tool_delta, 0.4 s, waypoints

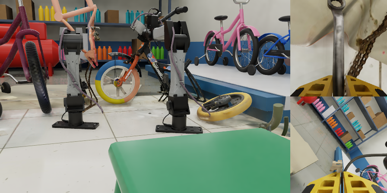R -19 -70 1537, -32 -8 94, 57 -81 13, 2. L -365 297 1397, 3 83 56, 90 -26 34, 13. Camera 361, 0 20 98, 100 -1 0

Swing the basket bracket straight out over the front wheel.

R492498494501512497498 L554485513498501500487
